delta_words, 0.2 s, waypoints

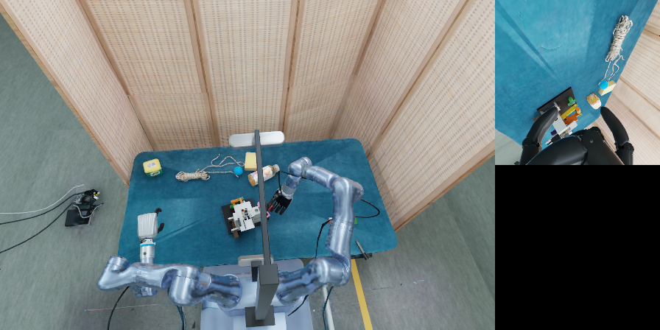R 62 1159 506, -94 21 -25, 12 93 34, 19, tips -29 100 108, -50 115 132, -52 87 95, -55 85 65, -70 83 53. L -403 1200 491, 46 69 56, -12 -57 81, 51, tips 25 94 124, 45 132 140, 38 76 82, 48 74 63, 62 70 51. Camera 1406, -1 84 54, 100 1 0

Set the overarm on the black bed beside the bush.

R left 8 down 9 away 6 tipnear 6 cw 5 tipleft 3 close 19t500500500i500500500 L right 0 tipaway 0 open 2t500500500i500500500l500500500
